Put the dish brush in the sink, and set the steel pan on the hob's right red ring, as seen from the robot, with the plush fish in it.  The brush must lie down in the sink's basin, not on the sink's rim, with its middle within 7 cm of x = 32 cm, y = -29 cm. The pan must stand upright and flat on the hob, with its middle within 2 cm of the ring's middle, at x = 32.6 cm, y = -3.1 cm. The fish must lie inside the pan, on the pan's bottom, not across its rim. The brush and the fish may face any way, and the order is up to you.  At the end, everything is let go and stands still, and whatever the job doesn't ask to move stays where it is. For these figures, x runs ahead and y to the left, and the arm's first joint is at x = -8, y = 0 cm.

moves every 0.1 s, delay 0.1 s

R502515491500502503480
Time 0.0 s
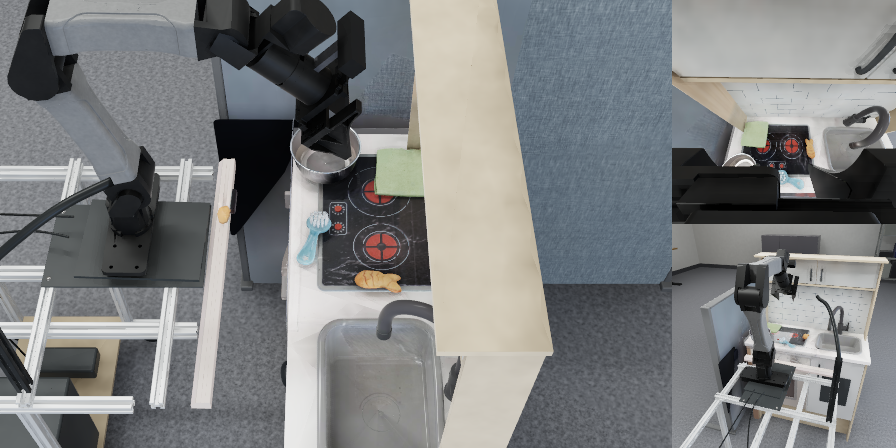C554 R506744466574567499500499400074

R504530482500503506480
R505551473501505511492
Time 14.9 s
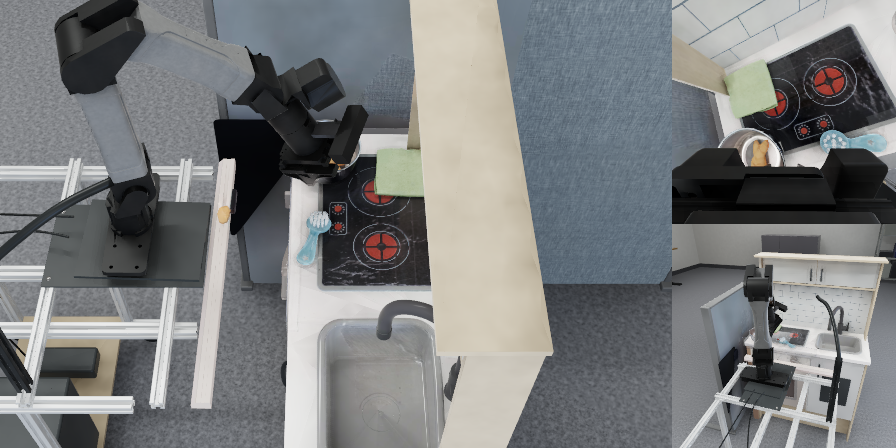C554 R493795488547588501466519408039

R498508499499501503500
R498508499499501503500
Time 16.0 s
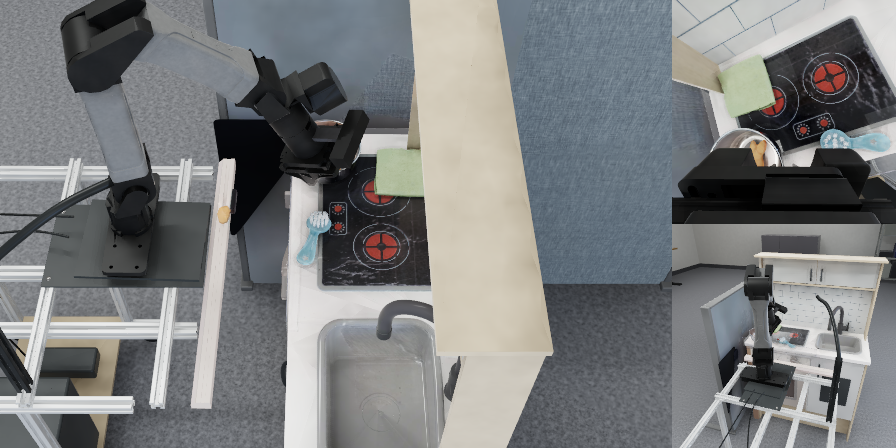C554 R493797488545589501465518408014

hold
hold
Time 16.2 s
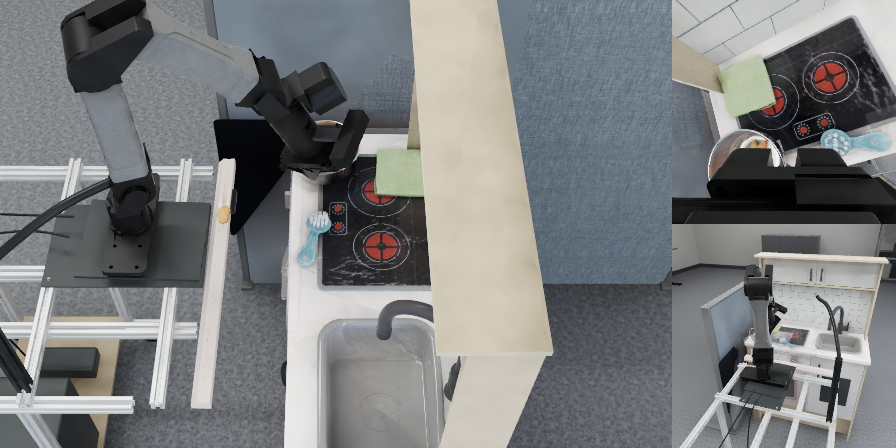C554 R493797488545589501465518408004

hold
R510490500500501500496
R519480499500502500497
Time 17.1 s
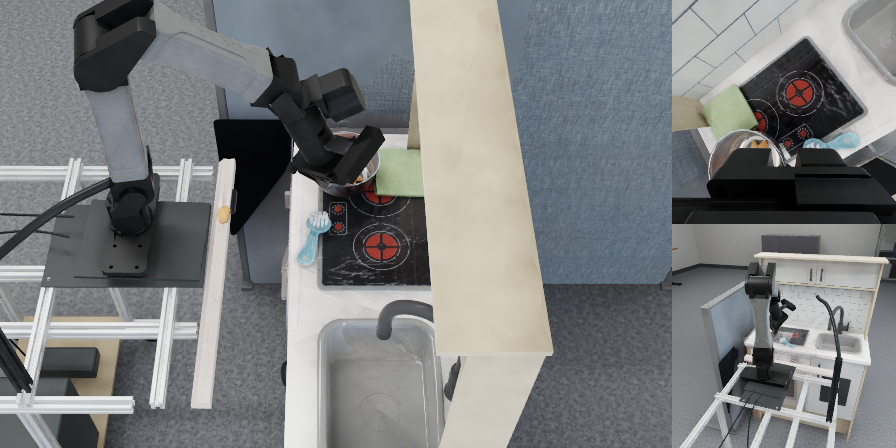C554 R498792477540591488441515421004

R523490452499539495496
R524491452499538494496
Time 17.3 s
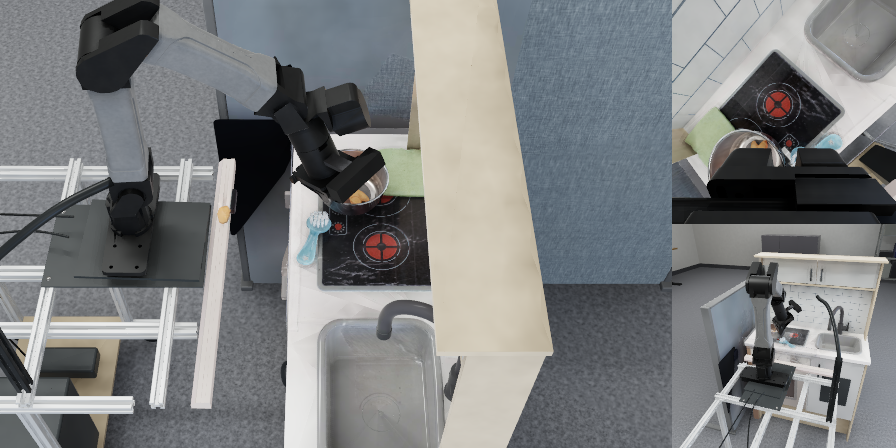C554 R499793470535591480426514434004

R522494454499536494497
R520496457499534495497
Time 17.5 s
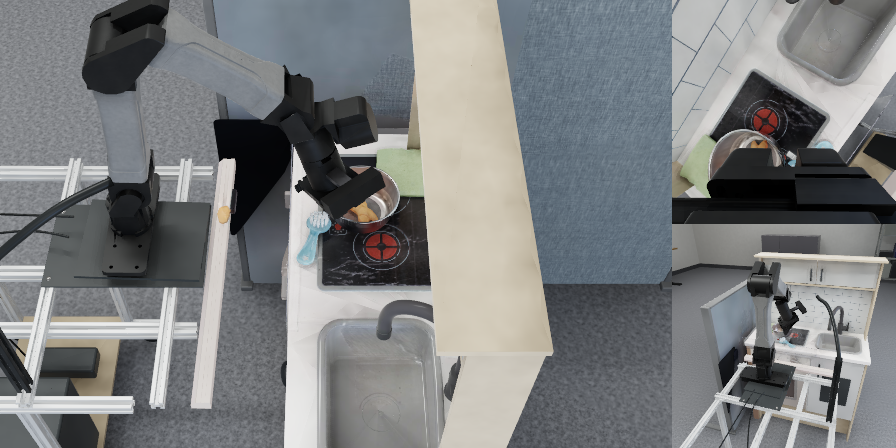C554 R501793463531591472415514449004

R517501466499526495496
R516506474499520494496
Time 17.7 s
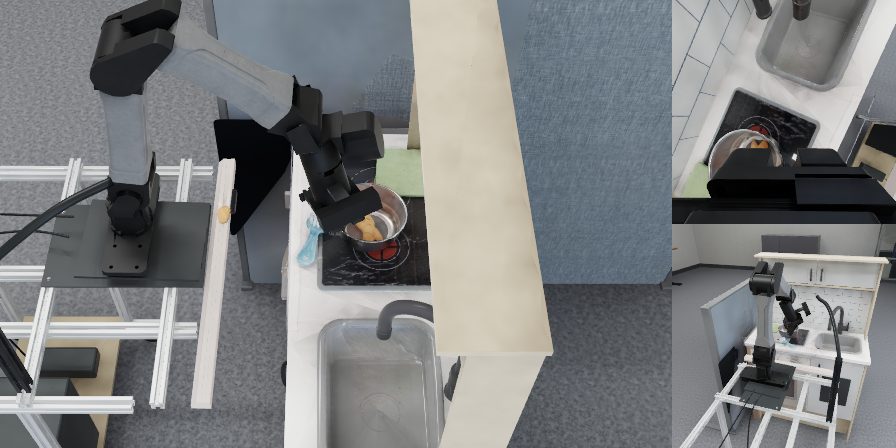C554 R503794457526591467408513463004

R513506485499512494497
R509505492499506496496
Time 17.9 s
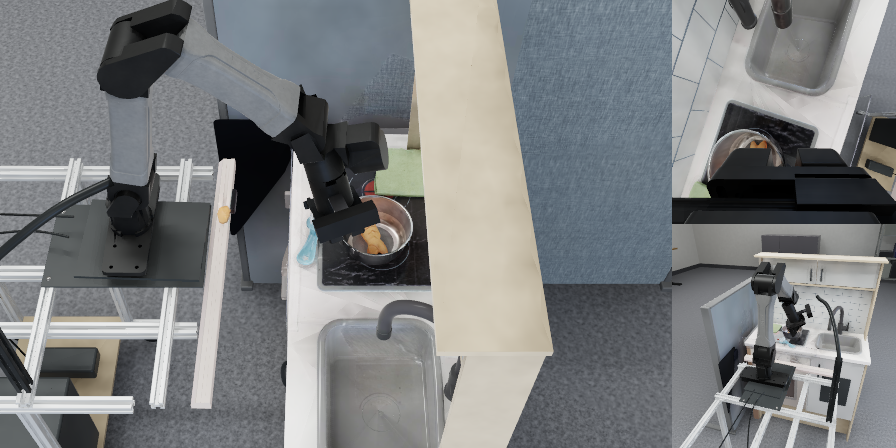C554 R504796454525590465405515471004

R503503494499503498496
R501503495
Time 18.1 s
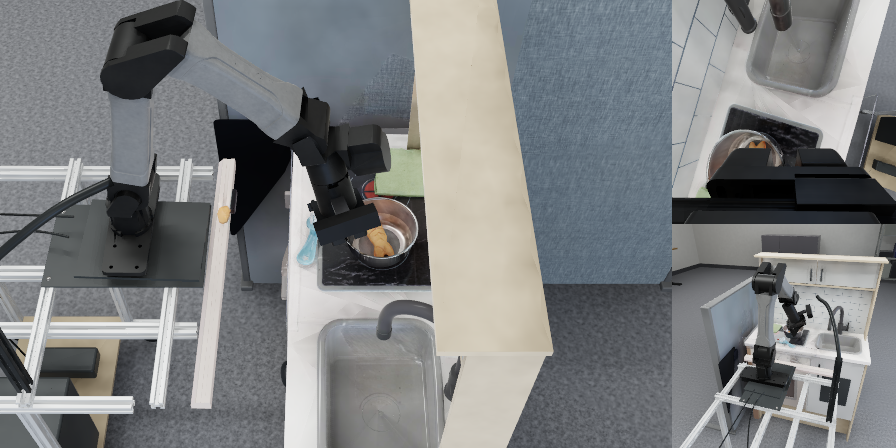C554 R506796454526590464405517473004

R499502495
R499502495
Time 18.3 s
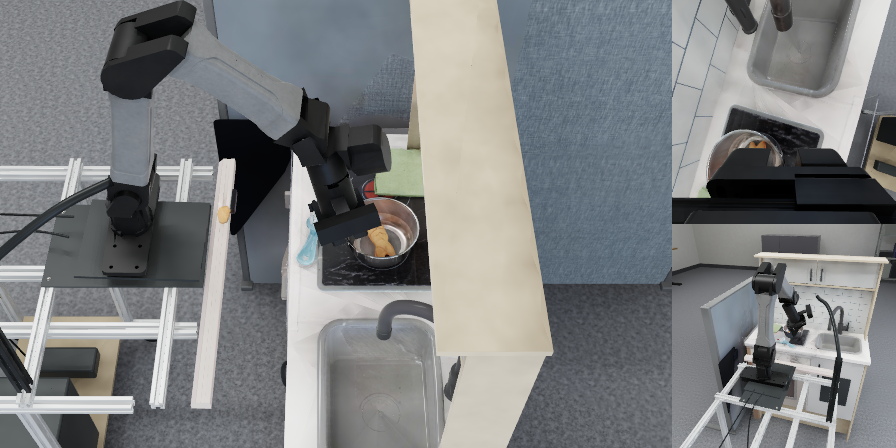C554 R506796454527590464405517473004

R499502495
R499502495
R498502495
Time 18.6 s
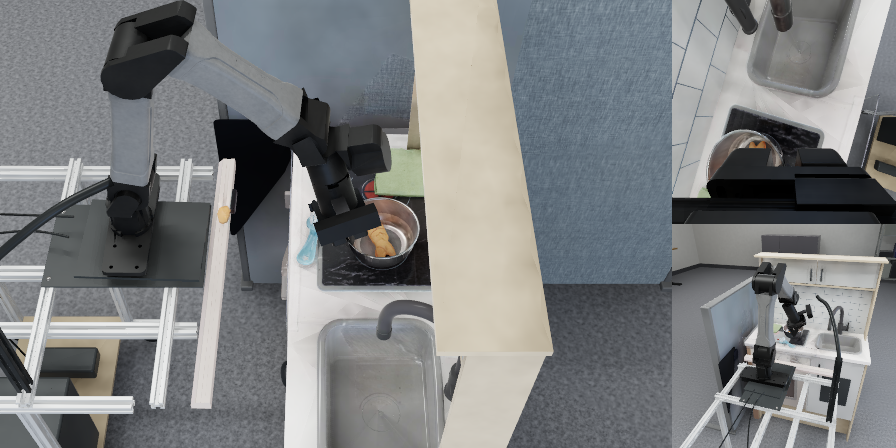C554 R506796454527589464405518473004

R498502495
R498502496
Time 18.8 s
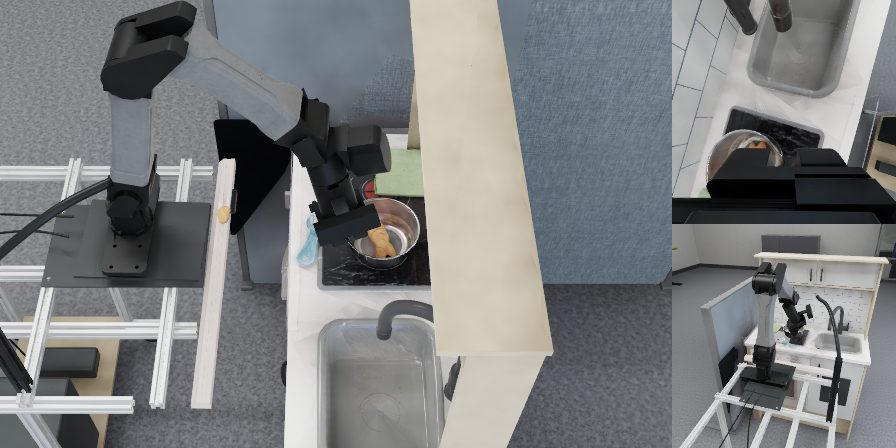C554 R506797453527589464405518474004

R498502497
R498502498
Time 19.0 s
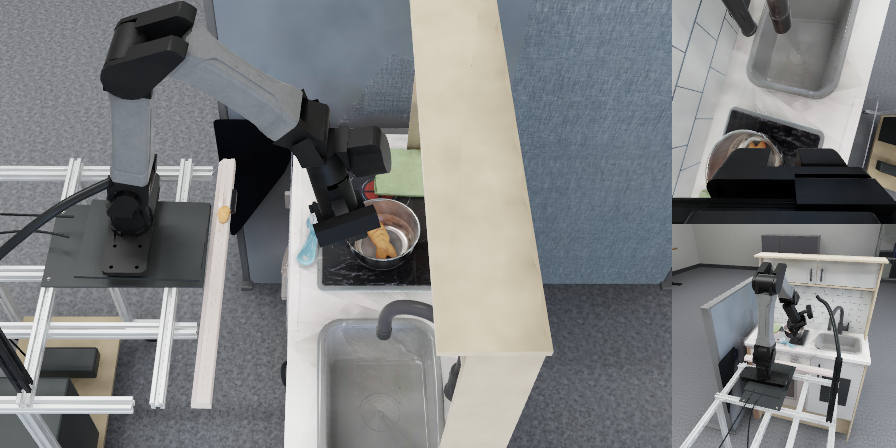C554 R507797453527589464405518474004

R498502498
R498501498
R498501499
R498501499
R498501500
R498501500
R498501500
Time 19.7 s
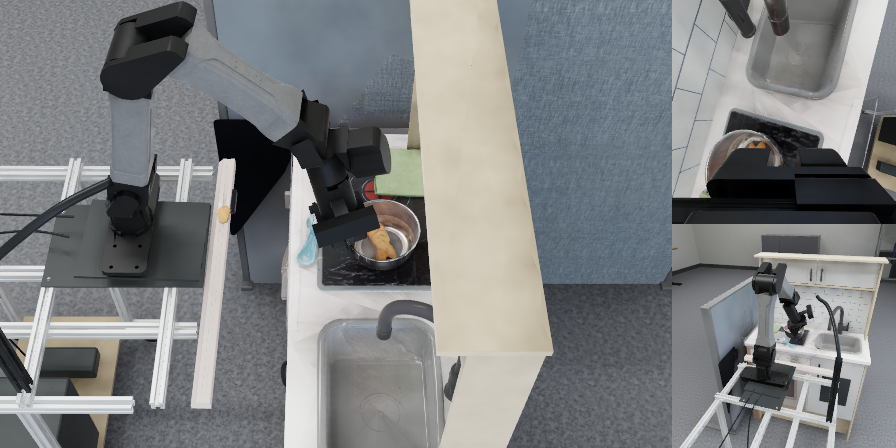C554 R506797452527589463405518475004

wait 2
R499501500500500501538
R499501500500500501538
R500500501500500500531
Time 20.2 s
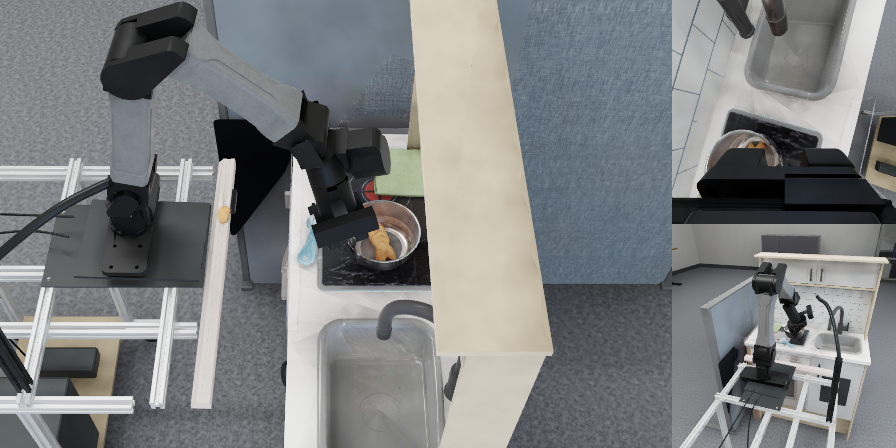C554 R505798452525589462405516475022

R506495503501499498509
R507494504501499497500
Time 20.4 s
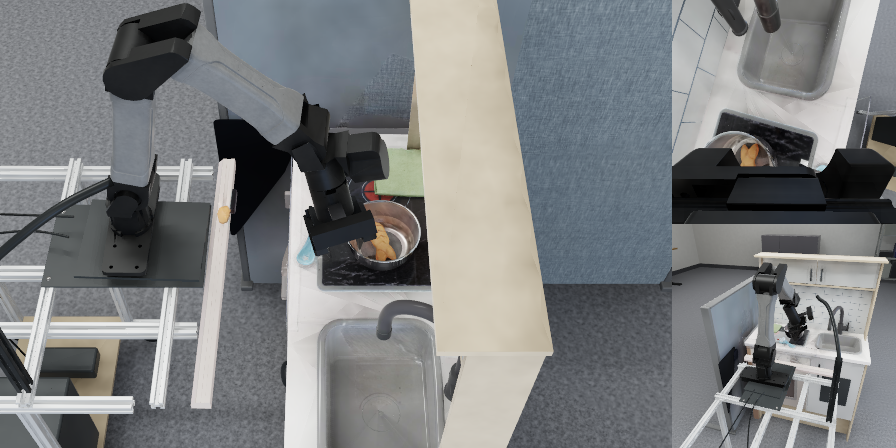C554 R504799451523589462404515475044

R507494504501499497500
R507494503501499497500
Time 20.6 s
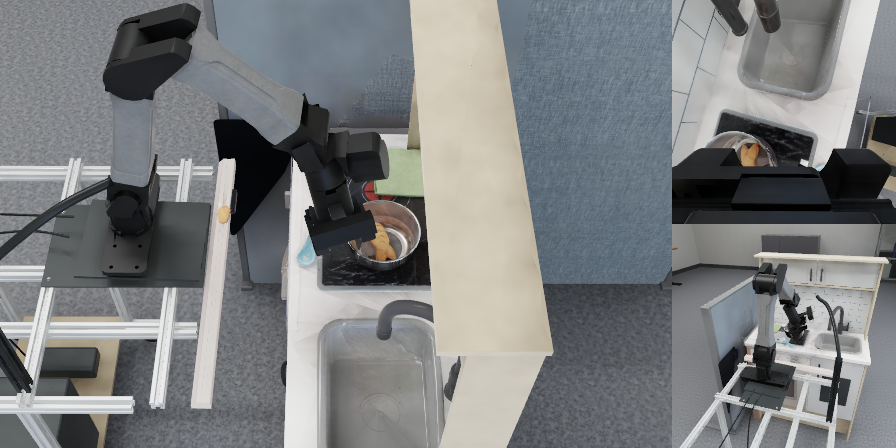C554 R504799451523589462404515475042

R506494503501499497500
R509483501501499497500
R512471500
R508460500500500498500
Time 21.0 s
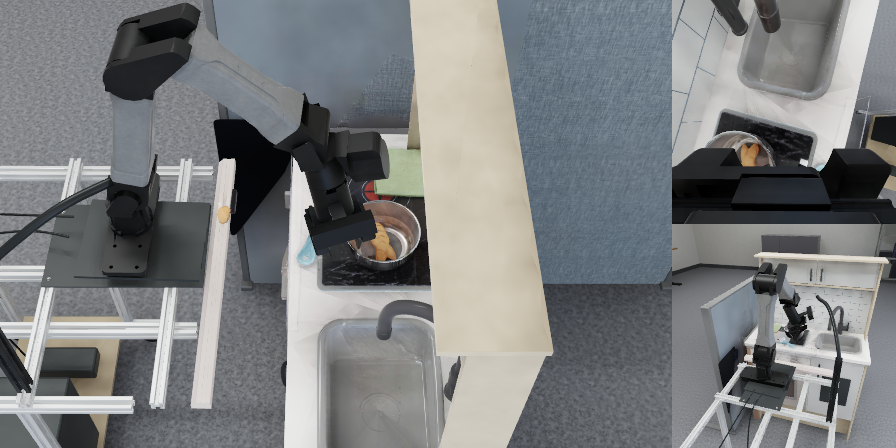C554 R504798452522590462404514475042

R503454501500501497500
R495461507498505500500
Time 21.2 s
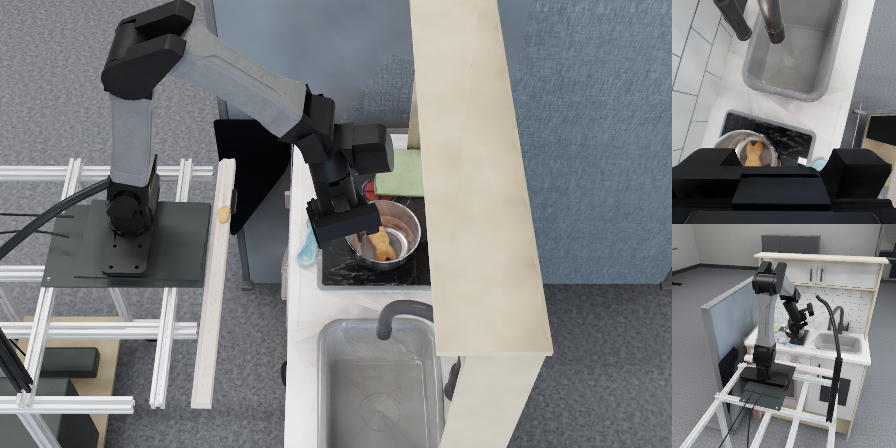C554 R504792452521590462404512475042

R492470511495510503500
R488482518493516508500
